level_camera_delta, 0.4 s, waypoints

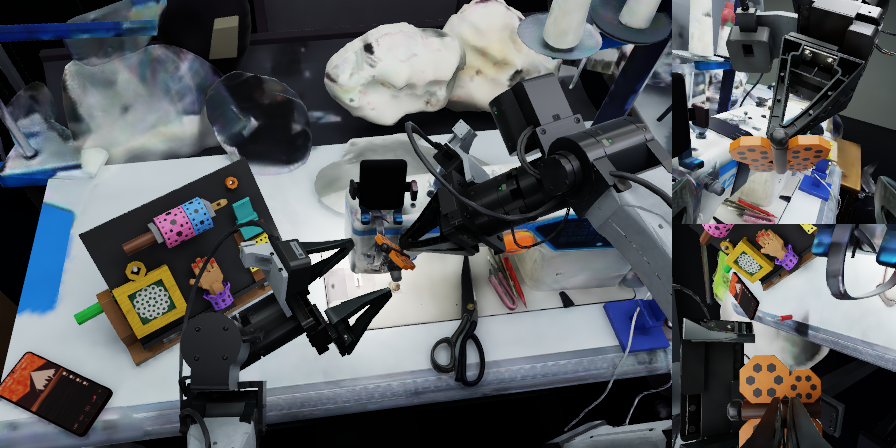R 88 527 353, -76 65 3, 65 75 13, 5. L 28 540 320, 86 -17 48, 44 -22 -87, 87. Camera 820, 0 81 58, 100 0 0

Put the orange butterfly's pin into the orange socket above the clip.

R500501500500500500495 L534497522498501500501
